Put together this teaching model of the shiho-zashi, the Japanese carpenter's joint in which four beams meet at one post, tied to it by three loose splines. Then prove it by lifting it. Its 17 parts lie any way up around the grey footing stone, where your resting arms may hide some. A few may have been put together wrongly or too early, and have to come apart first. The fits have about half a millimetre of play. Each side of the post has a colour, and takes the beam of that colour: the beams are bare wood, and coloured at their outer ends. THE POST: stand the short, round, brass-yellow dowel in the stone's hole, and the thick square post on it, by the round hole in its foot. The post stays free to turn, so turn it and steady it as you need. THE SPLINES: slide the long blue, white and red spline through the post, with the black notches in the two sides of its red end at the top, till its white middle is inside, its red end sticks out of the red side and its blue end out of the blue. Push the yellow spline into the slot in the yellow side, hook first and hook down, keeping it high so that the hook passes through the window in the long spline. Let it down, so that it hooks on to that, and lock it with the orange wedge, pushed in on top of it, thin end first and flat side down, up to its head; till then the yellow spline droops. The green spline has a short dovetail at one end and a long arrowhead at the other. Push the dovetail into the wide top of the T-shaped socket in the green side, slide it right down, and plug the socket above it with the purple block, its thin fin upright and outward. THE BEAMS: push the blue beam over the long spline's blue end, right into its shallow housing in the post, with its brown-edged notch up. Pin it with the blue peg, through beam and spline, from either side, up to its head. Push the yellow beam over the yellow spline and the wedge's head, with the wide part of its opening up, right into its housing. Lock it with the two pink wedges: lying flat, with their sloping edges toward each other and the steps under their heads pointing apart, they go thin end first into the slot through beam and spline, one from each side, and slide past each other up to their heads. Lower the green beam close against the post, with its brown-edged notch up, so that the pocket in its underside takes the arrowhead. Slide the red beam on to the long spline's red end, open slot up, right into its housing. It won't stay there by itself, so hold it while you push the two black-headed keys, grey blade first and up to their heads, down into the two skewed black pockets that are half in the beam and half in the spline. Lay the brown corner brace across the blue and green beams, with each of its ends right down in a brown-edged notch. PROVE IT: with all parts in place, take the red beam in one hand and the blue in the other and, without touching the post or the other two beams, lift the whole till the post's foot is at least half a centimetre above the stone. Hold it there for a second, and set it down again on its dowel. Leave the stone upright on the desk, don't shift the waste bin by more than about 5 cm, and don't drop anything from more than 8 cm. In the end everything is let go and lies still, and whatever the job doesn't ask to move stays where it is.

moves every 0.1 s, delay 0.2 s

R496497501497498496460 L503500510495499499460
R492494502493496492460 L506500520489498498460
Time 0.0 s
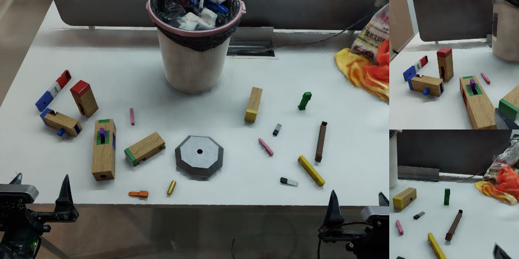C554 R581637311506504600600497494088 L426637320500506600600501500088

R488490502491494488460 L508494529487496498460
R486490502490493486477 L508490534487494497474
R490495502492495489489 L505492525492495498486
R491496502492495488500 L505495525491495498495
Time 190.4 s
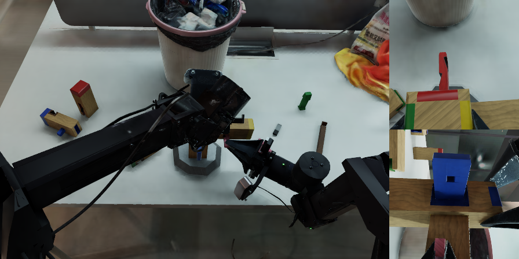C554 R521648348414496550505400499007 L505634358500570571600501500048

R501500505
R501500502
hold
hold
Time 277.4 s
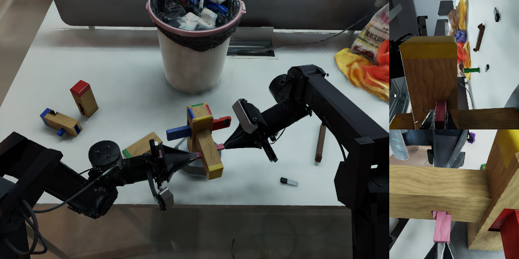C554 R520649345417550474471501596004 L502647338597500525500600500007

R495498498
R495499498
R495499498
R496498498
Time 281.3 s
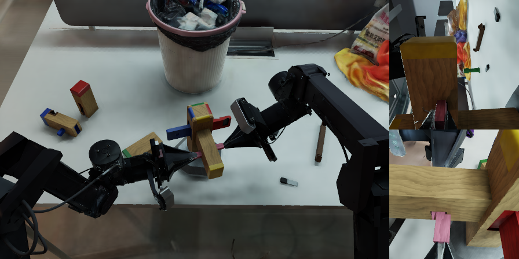C554 R520649345419554476472500596004 L502647338597500525500600500007

R486494494498498504500 L505497501
R486494493498498505500 L505497500
R486494493498498505500 L505497500
R486494493498498505500 L505497500
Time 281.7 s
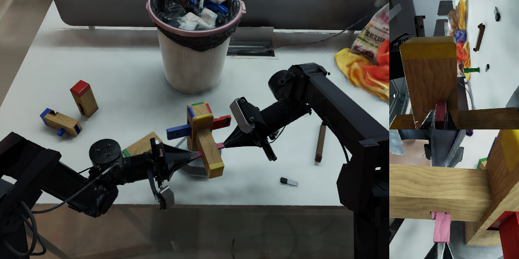C554 R520649346420555477472500596004 L502647338597501525500600500007

R486495493498498505500 L505499500
R486497493498498505500 L505500500
R486497493498498505500 L505501500
R486498493498498505500 L505501500
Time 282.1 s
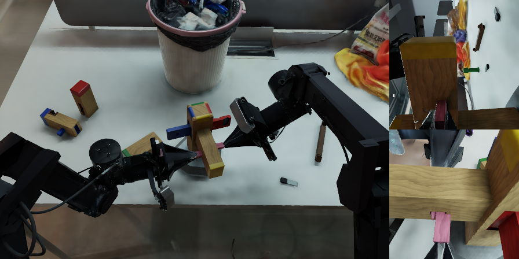C554 R520649346420555477472500596004 L502647338597501525499600499007

R486498493498498505500 L505501500
R486498493497498505500 L504501500
R486497493497498505500 L504501500
R486497493497498505500 L504501501
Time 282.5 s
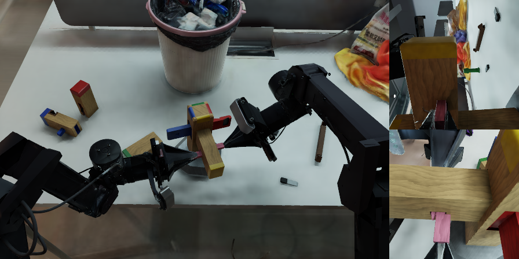C554 R520649346420555477472499596004 L502647338597500525500600500007

R486497493497498505500 L505500501
R486497494497498505500 L505501500
R486497493497498505500 L504501501
R486497493497498505500 L504501501
R486497493497498505500 L505501500
R486497493497498505500 L504501500
R486497493497498505500 L504501501
R486498493497498505500 L504500501
R486497493497498505500 L504501501
R486498493498501505500 L502501500500503500494
R486498492498504505500 L500501500500506500494
R485498492499507504500 L497501501500509500494
R485498492499509503500 L495501501501511500494
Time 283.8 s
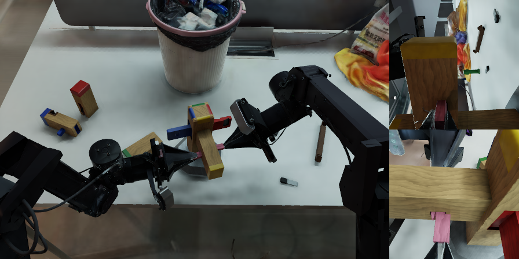C554 R520649345419555479474500597004 L502647338597500523500600500007

R486499492499511502500 L494501501501512500494
R488499493499511501500 L493501501501511500494
R490500495499510501500 L494500501501510500494
R492501496499508501500 L495501501500509500494
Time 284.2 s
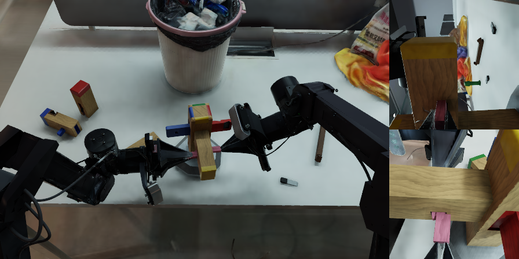C554 R518649343417555490488499599004 L499647338600500508500600501007

R505496500500505500500 L498501501500505500494
R517491504
R515478508499501500540
R510467514500502500540 L499502499
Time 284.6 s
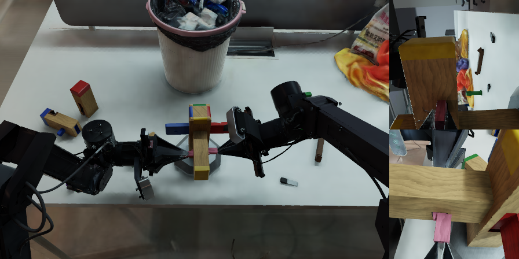C554 R517648341416555497496500600004 L498647339600499499501600501007

R505471513500502500540 L499502499
R504476515497503500535 L499502499
R503477519496504501523 L499502499
R503478519497505501509 L499502499
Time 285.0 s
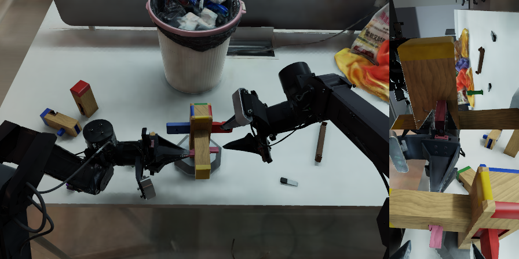C554 R518636344416554497496499600055 L498647339600499499501600501007

R499485518497504501500 L499502499
R497493519498502501500
R496497517
R499498515
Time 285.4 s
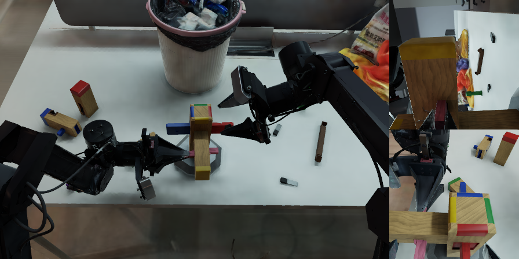C554 R515628350414552498498501600071 L498647339600499499501600501007

R502498512
R502499510500501500500
R502499509
R501498508501500500500
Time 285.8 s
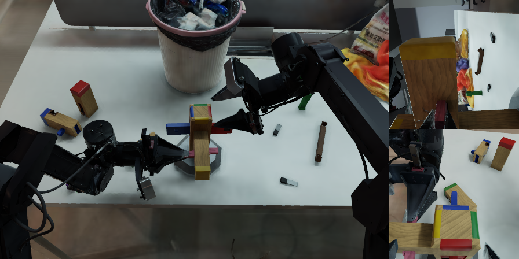C554 R512626353414551497497502600071 L498647339600499499501600501007

R501498508
R502498508501501501500
R503499508
R505500508
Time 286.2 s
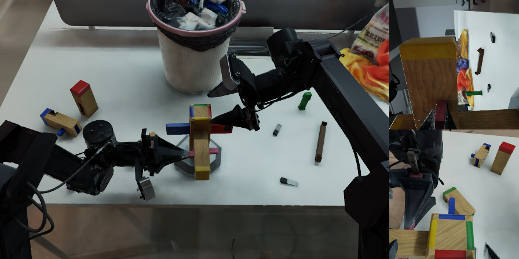C554 R510625354414550495495501600071 L498647339600499499501600501007

R506501508
R507502508
R507502508
R507502507
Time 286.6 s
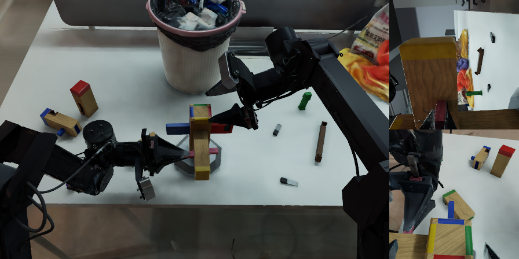C554 R509624354413550495495501600071 L498647339600499499501600501007

R507502507
R506502506
R504502505
R502501503
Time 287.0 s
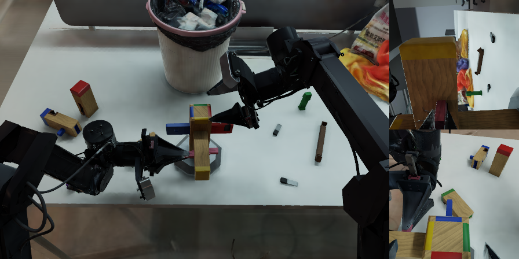C554 R510624355413550496496501600071 L498647339600499499501600501007

hold
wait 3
R494507500
R490513500501499500500
R490511498
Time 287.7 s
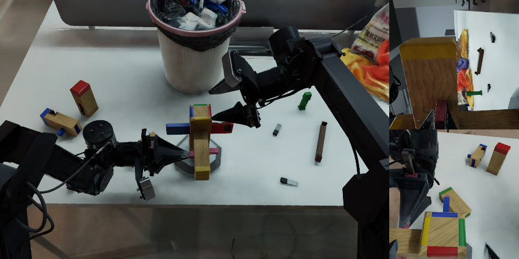C554 R511625356413550497497501600071 L498647339600499499501600501007

R491508499
R493508500
R493507499
R494506499
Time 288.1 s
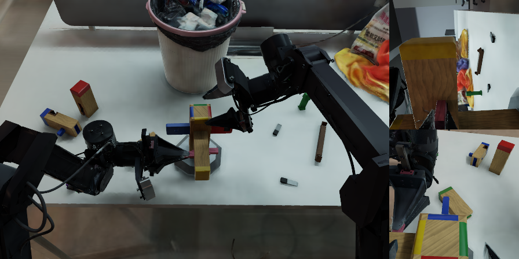C554 R507630356413549496496500600071 L498647339600499499501600501007

R495504499
R495502499
R495503499
R495503499
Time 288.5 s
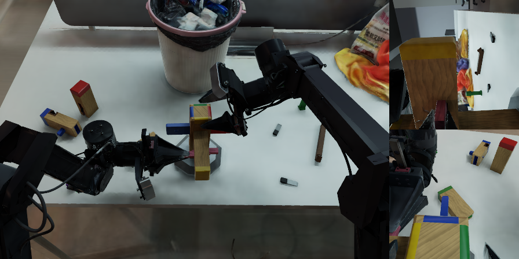C554 R505633356413549496496501600071 L498647339600499499501600501007

R496501499
R498500498
hold
R500498499
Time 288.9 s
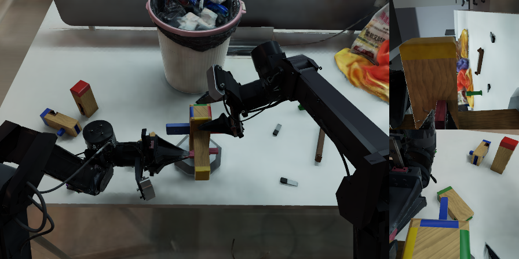C554 R504634357413549496496500600071 L498647339600499499501600501007

R500496499501499500463
R500496499501499500463
R500498498500499500476
R500500499500500500487
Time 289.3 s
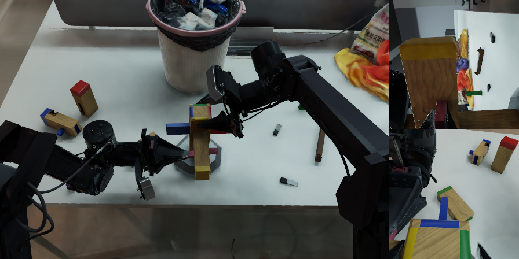C554 R504634356413549496496500600053 L498647339600499499501600501007

R500500499500500500487
R500500499500500500487
hold
hold
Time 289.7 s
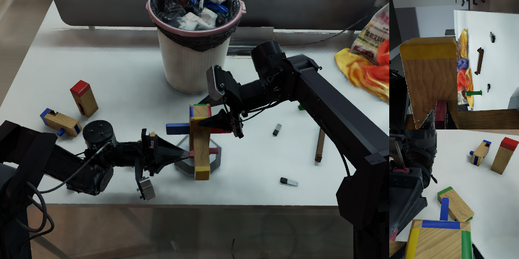C554 R504634356413549496495500600048 L498647339600499499501600501007

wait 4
L500499501
L501499502
L501499502500500499528
L501499502500500499528
L501499501500500500521
hold
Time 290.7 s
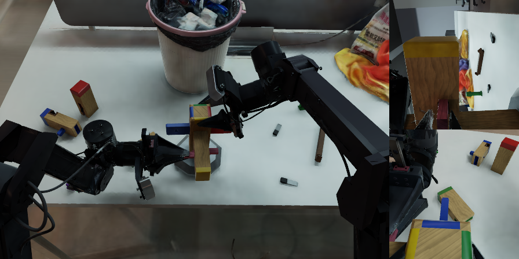C554 R504634356413550496495500600048 L498647339600499499501600501021

hold
hold
hold
hold
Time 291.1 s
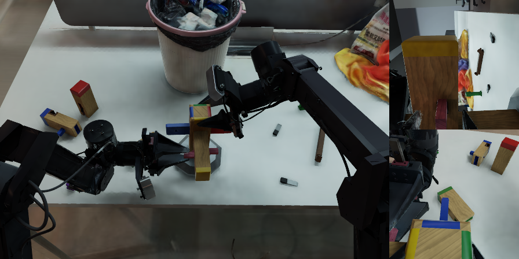C554 R504634356413550496495500600048 L498647339600499498501600500033

hold
L485500502
L470500504499498500500
L467498515495494500531
L473495524492491501531
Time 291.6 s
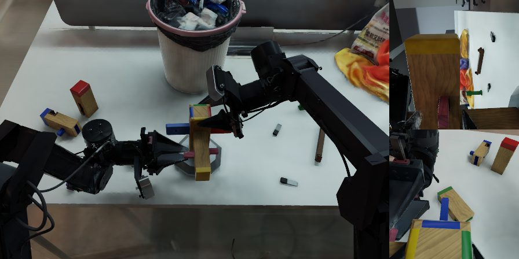C554 R504634356413550496495500600048 L496647340600499499501600500033

L481495525491490501519
L481496527489489501500
L478497529487487500500
L481496524489489500500
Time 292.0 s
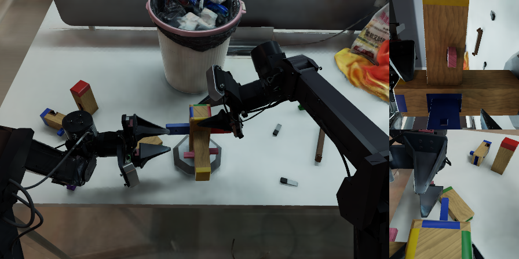C554 R504634356413550496495500600048 L486645348599501510500600493064

L480496523489489500500
L477495526487487500500
L481496521490489500500
L479496521489489499500
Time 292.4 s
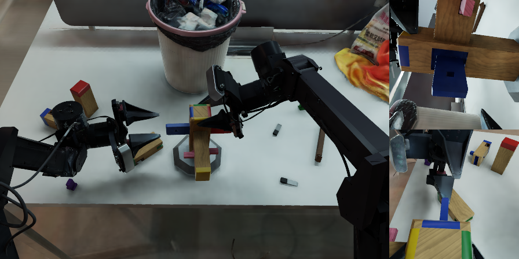C554 R504634356413550496495500600048 L479643358597504525501598480064

L475495523487487498500
L481495517490490499500
L479495517489489498500
L476495519487487498500
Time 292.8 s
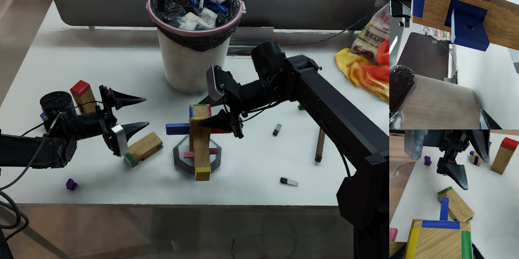C554 R504634356413550496495500600048 L471641367592508539505595468064

L472492522485484497500
L471492521484484496500
L473495518484484495500
L473496517484484494500
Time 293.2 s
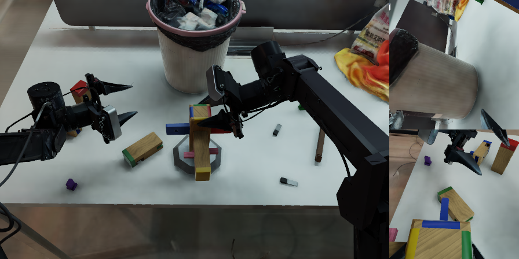C554 R504634356413550496495500600048 L463639374584514552513589455064

L475496515484484494500
L476495514485484493500
L477496512485484493500
L478496511485484492500
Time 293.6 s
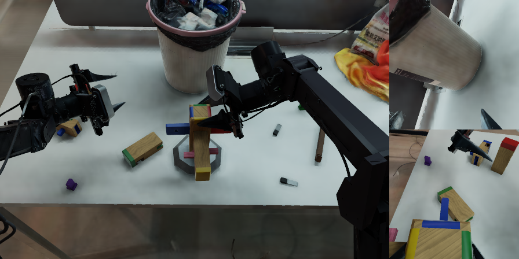C554 R504634356413550496495500600048 L454637381573522565528578443064

L479497510485484492500
L480497509486483492500
L480499508486483492500
L481499508486483491500
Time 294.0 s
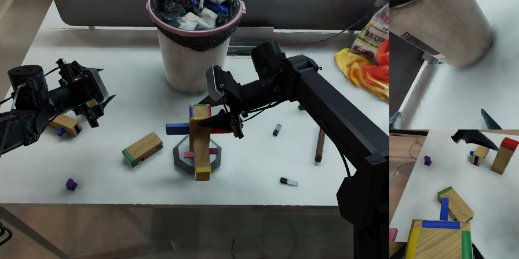C554 R504634356413550496495500600048 L447636385560530574545564437064

L482499507487483491500
L482500507487483491500
L484501507487483492500
L485501507487483492500
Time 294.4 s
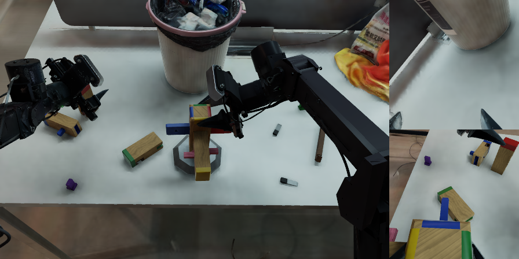C554 R504634356413550496495500600048 L440637388547539579563548439064

L485503507487482493500
L487506507487482493500
L488509507487482494500
L487509507487481495500
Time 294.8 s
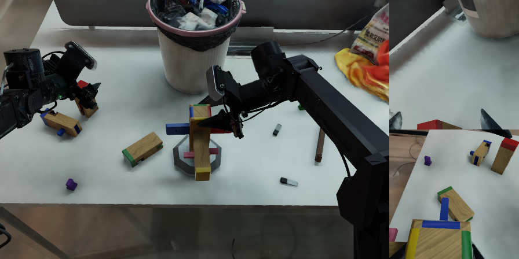C554 R504634356413550496495500600048 L434636391532549581579534449064

L488508508488481496500
L488507509489480497500
L490508509490479498500
L490508509490479499500
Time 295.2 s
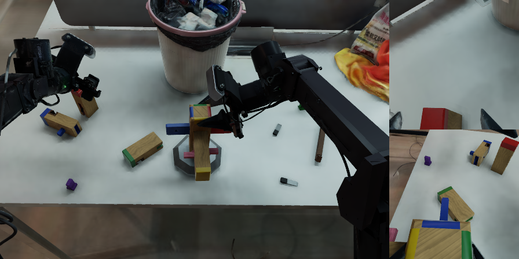C554 R504634356413550496495500600048 L430638394515560578590524464064

L491508509491479499500
L491508508492478500500
L493509506494477500500
L495509505495477501500
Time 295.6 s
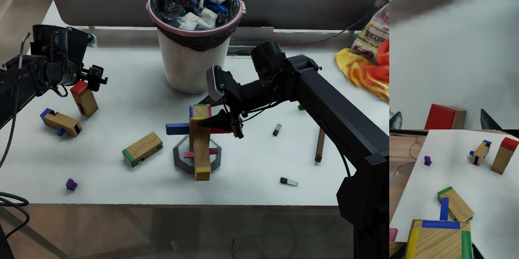C554 R504634356413550496495500600048 L427640398496569572597521485064

L497508503497476500500
L498508502498476500500
L499508499500476500500
L500508497502476500500
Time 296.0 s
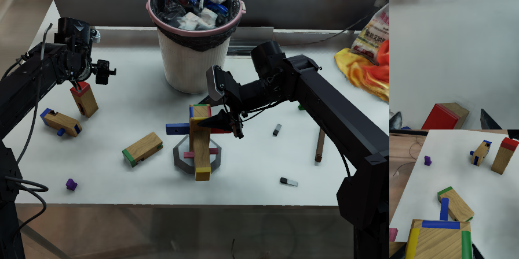C554 R504634356413550496495500600048 L427642400475572564597523511064

L501507495503476500500
L502506495505476500500
L502506492506476500500
L502506491507477500500
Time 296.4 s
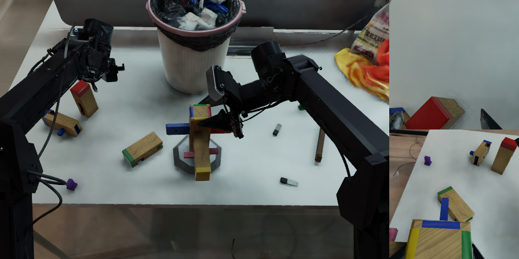C554 R504634356413550496495500600048 L429644399458571557590523538064

L502504490509477501500
L501502489510478501500
L501500488512479502500
L500498489512480502500
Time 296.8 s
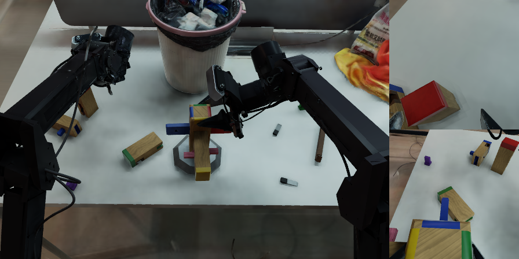C554 R504634356413550496495500600048 L431646396444566550576518562064

L498498493509486502500
L498497492509487503500
L498495491511485504500
L497494490511485505500
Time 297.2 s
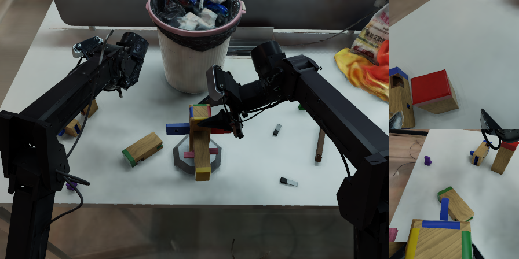C554 R504634356413550496495500600048 L432645393434560546562509578064

L498494491510488504500
L496495494507492504500
L496497497503496503500
L497499499501498503500
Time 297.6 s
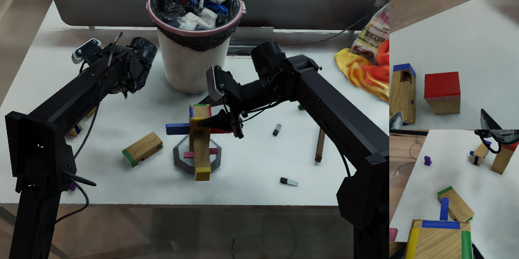C554 R504634356413550496495500600048 L432643390426553542550500587064

L497500499
L497500499
L498500499
L498501500
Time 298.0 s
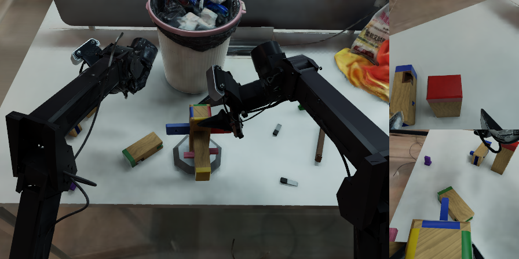C554 R504634356413550496495500600048 L432643390425551542548499588064

hold
hold
hold
hold
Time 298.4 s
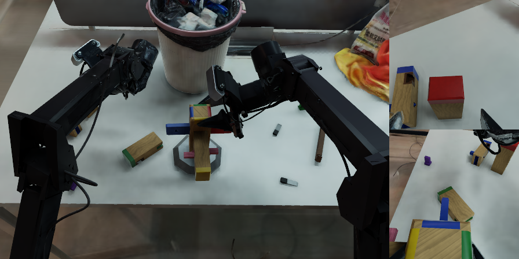C554 R504634356413550496495500600048 L432643390424550542548500588064

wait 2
L493509504
L488517507
L490515507
L491513507
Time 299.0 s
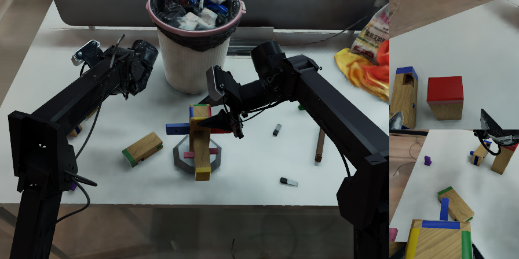C554 R504634356413550496495500600048 L431645391424549542548500588064

L492513507
L494514507
L495512506
L496511505500502497500
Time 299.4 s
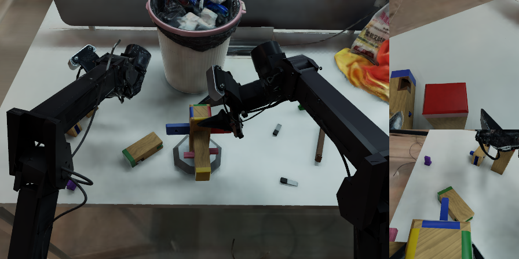C554 R504634356413550496495500600048 L427649393423549541547500588064

L498510505500502497500
L498508505500502497500
L498507504
L497509504
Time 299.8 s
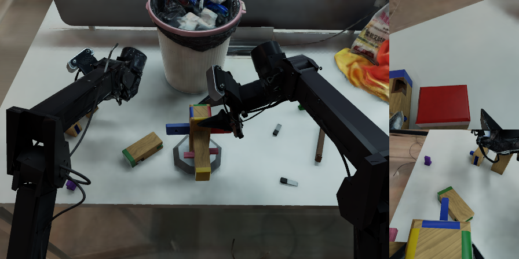C554 R504634356413550496495500600048 L425652394423549542548500588064

L499506504
L500504503
L502505502
L502505502
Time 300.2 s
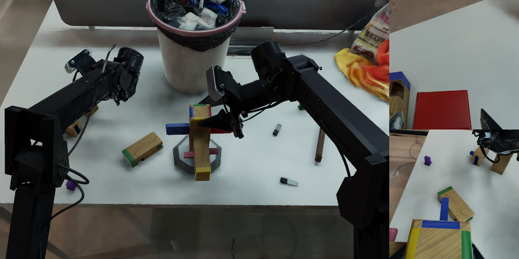C554 R504634356413550496495500600048 L423654395424549542548500588064

L502504501
L502504502500501498466
L501503501500500499466
L501501501500500500478
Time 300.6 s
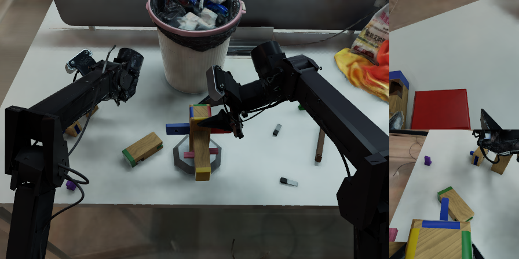C554 R504634356413550496495500600048 L423654395424550542548500587058

L501500500500500500487
L500501500500500500487
L500501500500500500487
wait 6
R500500500500503500490 L503486499499502500490
R499500500500507500490 L507471497498504501490
R498500501499512499490 L516466490496509504490
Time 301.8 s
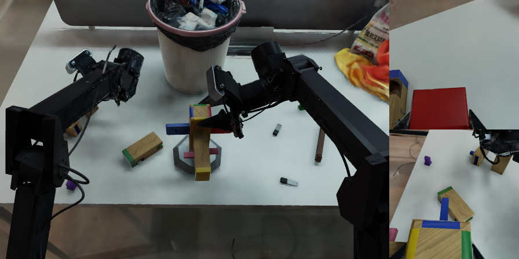C554 R504634356413549496496499600048 L424655395425550542549500587044

R498501503499515499490 L524462484496513507490
R498501503499513499490 L522472488497511506490
R498501503498514499490 L520476486496511507490
R497501503499517499490 L519476480495513508490
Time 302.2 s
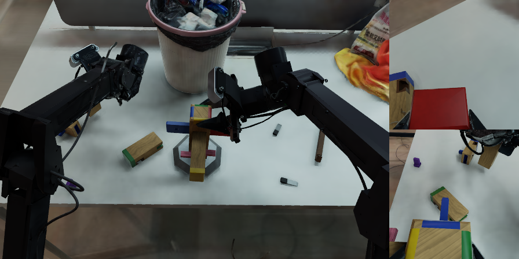C554 R504634356413549508508499600048 L430647391429551548559507581044

R497501503499515499490 L515476483497510507490
R498501504498515499490 L519475483498511506490
R499501504498517500490 L519478478496513507490
R498501503499515500490 L513480480496511506490
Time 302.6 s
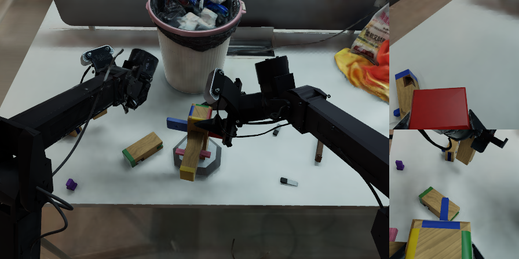C554 R504634356416549522524499597048 L438642385433550556570516570044

R499501503499516500490 L517480480497512505490
R499501503499518500490 L519483475495514505490
R499501503499514500490 L514485480496511505490
R499501503499515500490 L516485480497512504490
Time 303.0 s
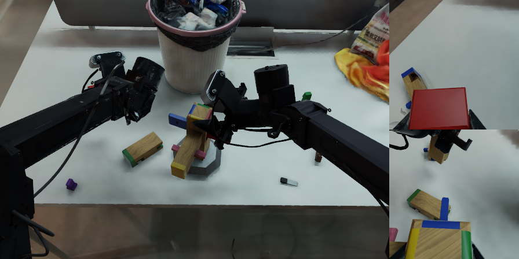C554 R504634356421550536541499591048 L444638376439550562579526556044

R499501503499518500490 L517488474495514505490
R499501503499515500490 L512488479496511504490
R500501503499516501490 L515489479497512504490
R500501503499519501490 L515492473495515506490
